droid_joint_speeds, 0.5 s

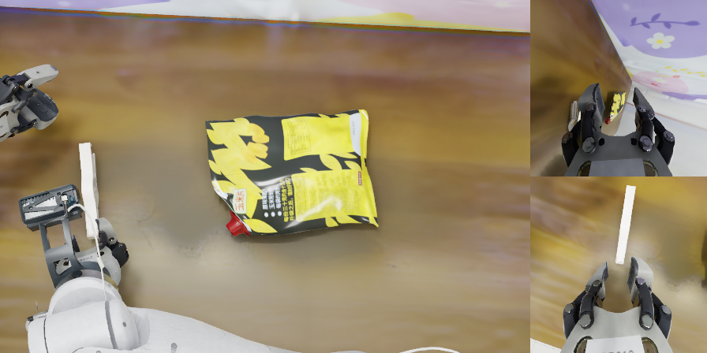R joints -47 -109 17 -78 -85 57 86, 388 233 46, 63 23 -75, 34 -94 0, 34. L joints 0 -26 28 -83 -86 -6 -22, 578 295 119, 70 -58 -42, 33 -27 91, 52. Camera 178 -16 1055, 30 2 -96, 6 -100 0

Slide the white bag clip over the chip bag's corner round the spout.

[-0.22, -0.05, 0.16, 0.07, -0.15, -0.18, -0.14, 0.73, 0.00, 0.00, 0.00, 0.00, 0.00, 0.00, 0.00, 0.58]
